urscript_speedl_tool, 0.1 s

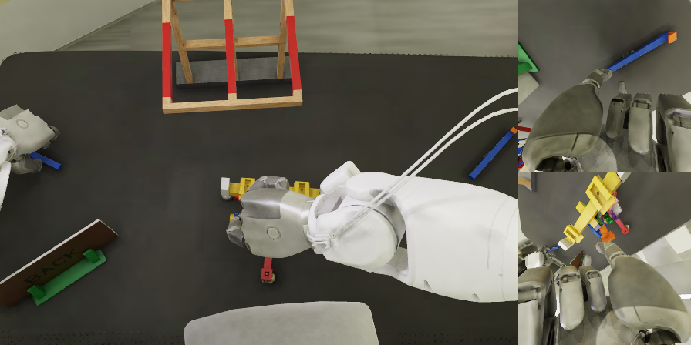R 0 756 186, -18 88 44, 97 22 -5, 23, tips -48 -75 196, -45 -103 196, -28 -73 100, -8 -77 94, 10 -85 84. L -427 959 365, -25 97 6, 24 0 97, 24, tips -48 76 193, -47 108 191, -28 77 99, -7 79 94, 11 85 83. Camera 1015, 0 95 32, 100 0 0

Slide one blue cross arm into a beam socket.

speedl(in_tool([0.000, 0.000, 0.000, 0.00, 0.00, 0.00]), a=5) # right
rq_move(187) # right
set_thumb([0.000, 0.000, 0.000]) # right
set_index([0.000, 0.000, 0.000]) # right
set_middle([0.000, 0.000, 0.000]) # right
set_ring([0.000, 0.000, 0.000]) # right
set_little([0.000, 0.000, 0.000]) # right
speedl(in_tool([0.000, -0.002, 0.044, 0.00, 0.00, 0.00]), a=5) # left
rq_move(183) # left
set_thumb([0.000, 0.000, 0.000]) # left
set_index([0.000, 0.000, 0.000]) # left
set_middle([0.000, 0.000, 0.000]) # left
set_ring([0.000, 0.000, 0.000]) # left
set_little([0.000, 0.000, 0.000]) # left
